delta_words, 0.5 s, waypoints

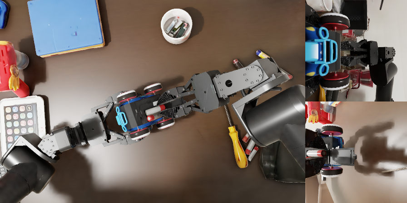R -27 728 -1, -77 58 -27, 32 -1 -95, 13. L -77 746 -12, 94 3 33, 33 0 -94, 76. Camera 857, -8 100 2, 100 8 0

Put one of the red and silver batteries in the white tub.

R right 27 up 34 away 57 tipaway 11 ccw 8 tipright 13 close 13 L right 0 tipaway 0 close 41
